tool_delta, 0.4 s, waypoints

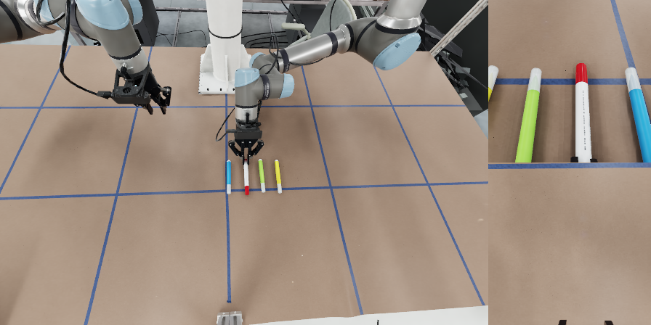R -263 528 427, 0 100 0, -100 0 -5, 40. L 41 683 319, 3 83 -56, -100 0 -5, 15. Camera 703, 5 91 42, 100 -5 0

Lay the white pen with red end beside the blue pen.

R500500500 L506500484500498500526
